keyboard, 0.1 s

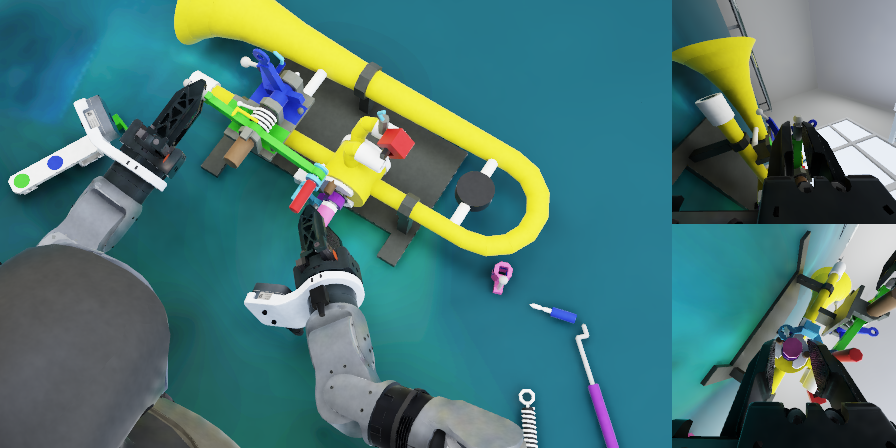R -19 879 338, -14 37 92, -43 -86 28, 33. L -147 795 458, 58 -20 79, 5 -96 -28, 10. Camera 949, 0 93 36, 100 0 0

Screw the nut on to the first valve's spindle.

R> f2 s1 k2 l3 L> x7
